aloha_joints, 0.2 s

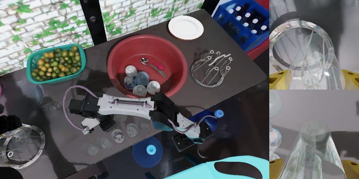R joints 57 134 123 -81 1 -45, 246 66 86, -1 -2 -100, 98 21 -1, 74. L joints 22 112 106 -81 3 19, 354 448 163, 7 -2 -100, 6 -100 2, 61. Camera 41 4 808, 37 -17 -91, -41 -91 0
[0.391, 1.954, 1.851, -1.419, 0.049, 0.331, 0.65, 0.993, 2.334, 2.147, -1.411, 0.013, -0.788, 0.79]

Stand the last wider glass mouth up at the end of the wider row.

[0.402, 1.919, 2.031, -1.528, 0.052, 0.342, 0.54, 0.995, 2.334, 2.288, -1.513, 0.014, -0.786, 0.79]
